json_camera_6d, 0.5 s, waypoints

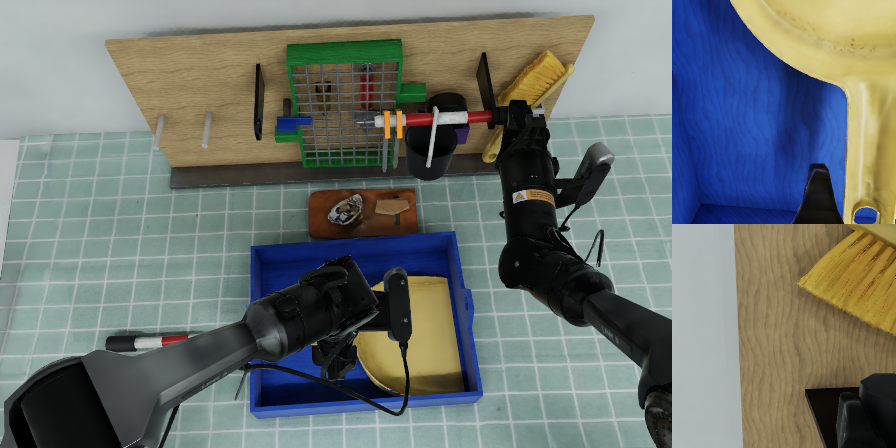R 235 -139 752, 5 -85 53, 4 53 85, 24. L -5 140 776, -5 31 95, 3 95 -31, 56. Camera 858, -4 -45 -89
{"right": {"position": [0.235, -0.139, 0.752], "rotation": [0.998, 0.017, -0.061, 0.043, 0.528, 0.848], "gripper": 0.024}, "left": {"position": [-0.005, 0.140, 0.776], "rotation": [0.998, -0.010, 0.059, 0.028, 0.950, -0.310], "gripper": 0.056}}

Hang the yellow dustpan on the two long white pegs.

{"right": {"position": [0.235, -0.139, 0.752], "rotation": [0.998, 0.016, -0.060, 0.043, 0.529, 0.848], "gripper": 0.000}, "left": {"position": [-0.007, 0.157, 0.819], "rotation": [0.990, 0.027, 0.139, 0.025, 0.935, -0.355], "gripper": 0.056}}
